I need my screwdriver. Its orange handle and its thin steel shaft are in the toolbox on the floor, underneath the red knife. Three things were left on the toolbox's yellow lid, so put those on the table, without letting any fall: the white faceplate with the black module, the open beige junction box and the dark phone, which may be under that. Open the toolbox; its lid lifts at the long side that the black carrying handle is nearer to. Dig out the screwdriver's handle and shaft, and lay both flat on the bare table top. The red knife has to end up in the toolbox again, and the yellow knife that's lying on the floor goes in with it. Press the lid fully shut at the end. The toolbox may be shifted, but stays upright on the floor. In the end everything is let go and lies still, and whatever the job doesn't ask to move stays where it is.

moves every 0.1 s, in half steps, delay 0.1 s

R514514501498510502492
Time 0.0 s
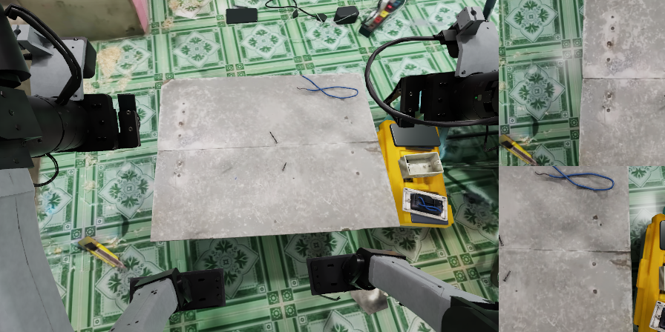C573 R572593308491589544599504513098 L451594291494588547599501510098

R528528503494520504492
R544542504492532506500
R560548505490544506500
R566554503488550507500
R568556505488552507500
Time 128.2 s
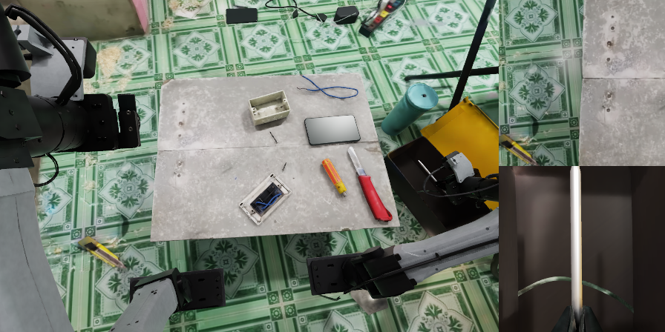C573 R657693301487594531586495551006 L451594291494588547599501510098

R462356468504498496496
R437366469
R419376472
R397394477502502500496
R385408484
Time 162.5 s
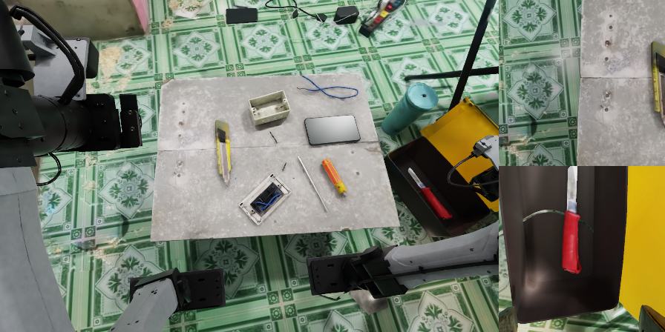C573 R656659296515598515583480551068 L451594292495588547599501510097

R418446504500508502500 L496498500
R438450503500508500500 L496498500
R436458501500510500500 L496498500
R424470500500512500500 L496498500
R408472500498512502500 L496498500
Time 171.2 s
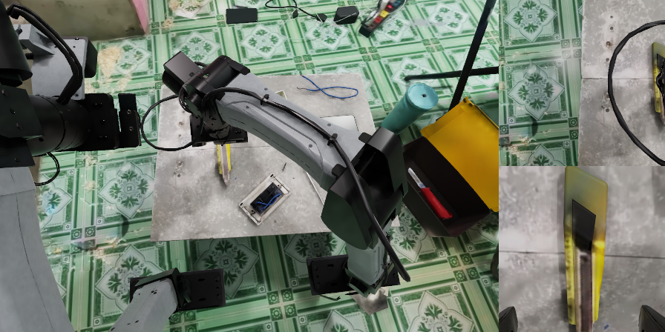C573 R490646311496599510599502514068 L451594292494588547599501510097

hold
hold
hold
hold
R498520502
R500542504
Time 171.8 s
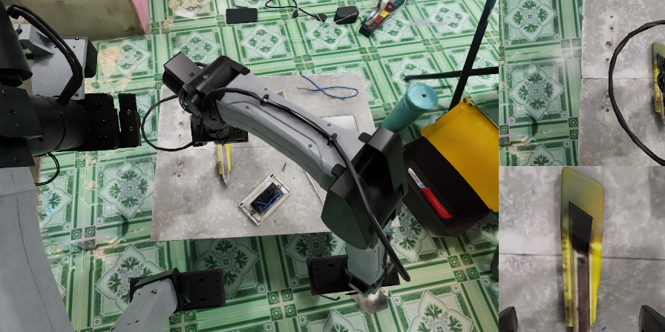C573 R490646311496599511599502514068 L451594292494588547599501510097

R504560502
R506562500
R506548500
R504538500
R502530502
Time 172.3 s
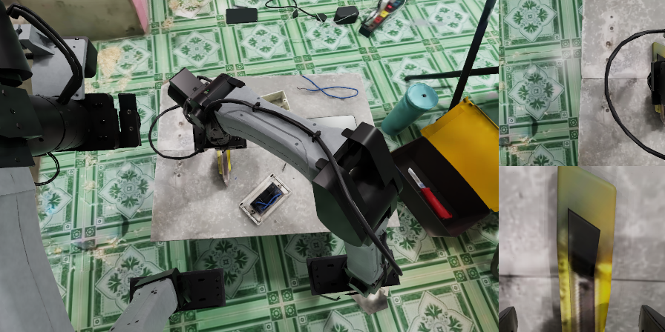C573 R490657311496599511599502514068 L451594292494588547599501510097

R502528500
R504526500
R504522500
R502518500
R502518500
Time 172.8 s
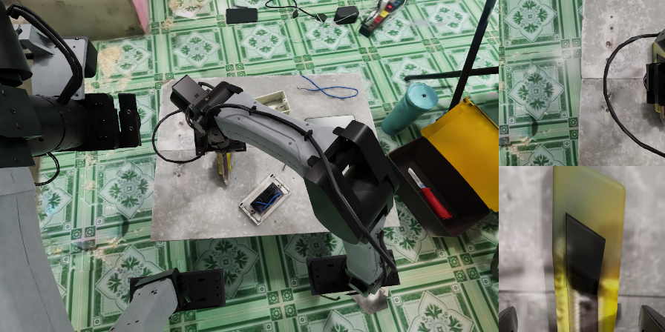C573 R490662311496599511599502514068 L451594292494588547599501510097

R502520500
R504520500
R504514500
R502508500
R500504500
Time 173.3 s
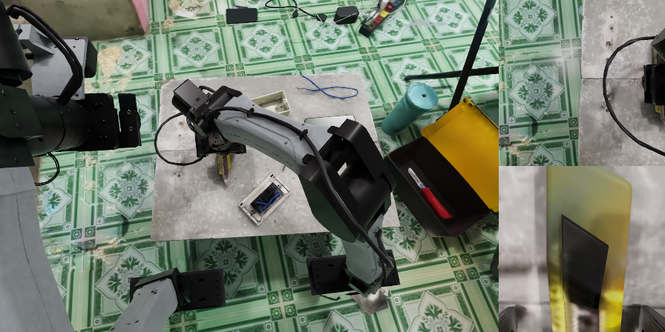C573 R490664311496599511599502514068 L451594292494588547599501510097

hold
R502504502500500500460
R502504502500500500460
R502504500500500500460
R502502498498500500466
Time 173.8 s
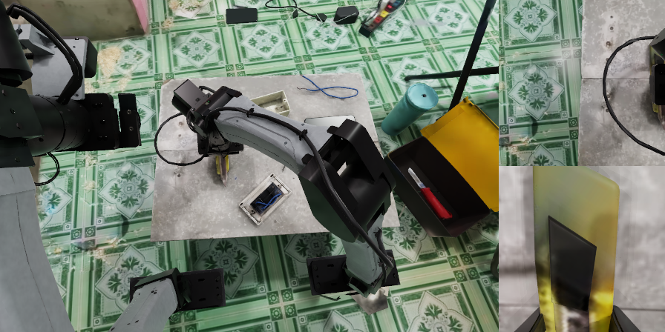C573 R490664311496599511599502514035 L451594292494588547599501510097

R502502498498500500467
R502502498498500500467
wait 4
R500468498
R502434498498498500490
R512392503500494502490
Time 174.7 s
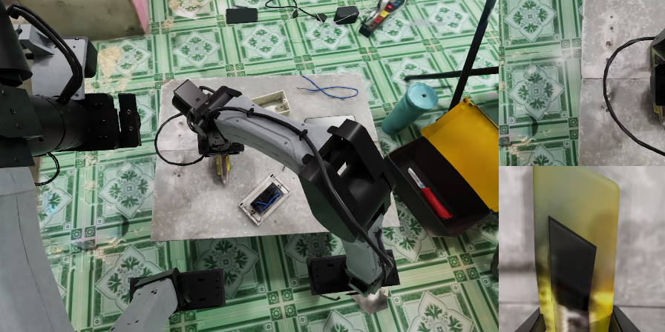C573 R492663309501600508599498514035 L451594292494588547599501510097

R513356515508492510490
R531366522511492517490
R549384526515492521490
R569412519511490517490
R558446507506490508490
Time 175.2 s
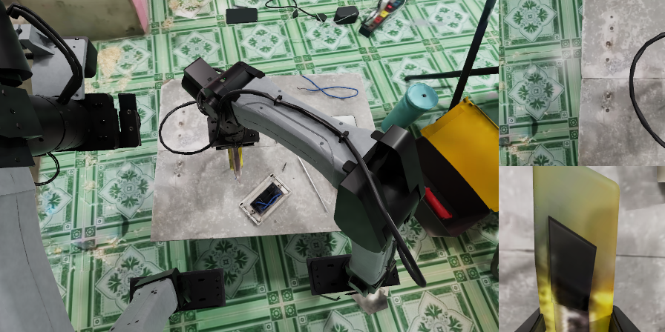C573 R502647310499600508599500516035 L451594292494588547599501510097

R556464505504488506490
R564470501504488506490
R580468502506488508490
R560462507510490510490
R558462507510488510490
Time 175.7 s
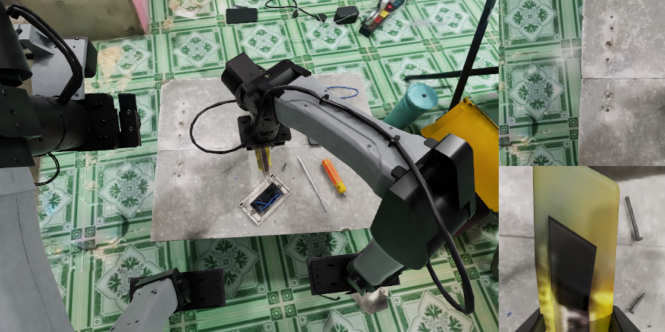C573 R517647310500600506598499519035 L451594292494588547599501510097

R562468503508486508490
R578470502506488506490
R558470505508488508490
R556470507508488508490
R564472505508486508490
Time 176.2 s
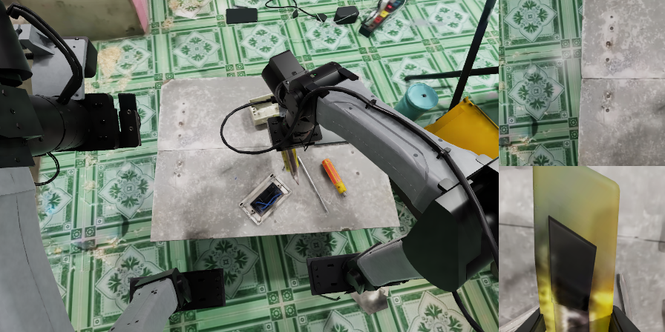C573 R532647309499600504597500523035 L451594292494588547599501510097

R578474504508486506490
R558472505510488506490
R556472505510486506490
R564474505510486506490
R580476504508486506490
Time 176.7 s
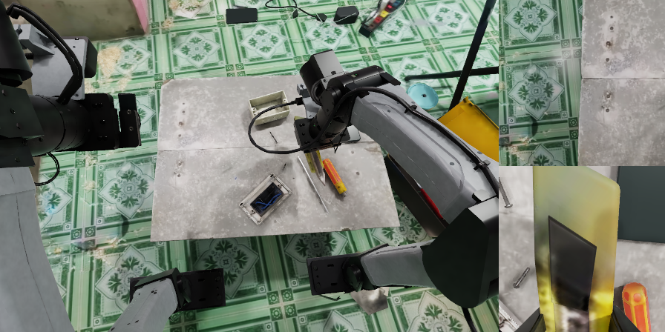C573 R546646309498600504597501526035 L451594292494588547599501510097

R558476505510486506490
R556476503510484504490
R562478503508484504490
R578476504508484504490
R558478503508484504490
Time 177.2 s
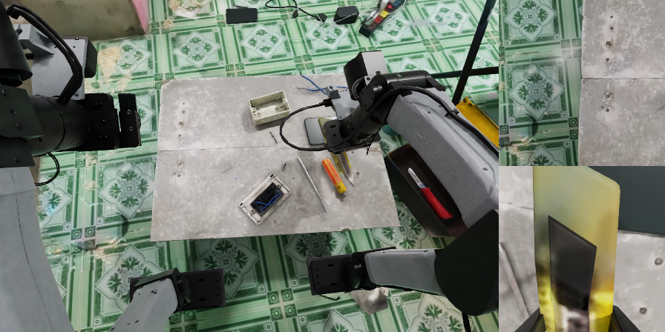C573 R562646309498600504596501528035 L451594292494588547599501510097

R558478499508484504490
R564478499508484504490
R578478498508484504490
R556478499508484502490
R556478501508482502490
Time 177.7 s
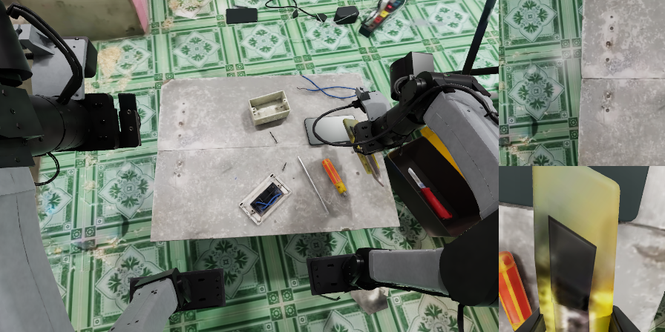C573 R578646309497600503594502533035 L451594292494588547599501510097

R564478501508484502490
R580478502508486502490
R560478509508486502490
R559476515508484502490
R567476517510484502490
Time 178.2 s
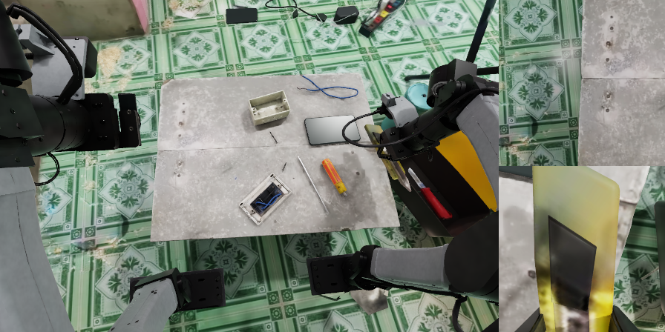C573 R592646307496600501593503536035 L451594292494588547599501510097

R585476516510484500490
R565476515510484500490
R563476517510484500490
R571474515510484500490
R587476516510486500490
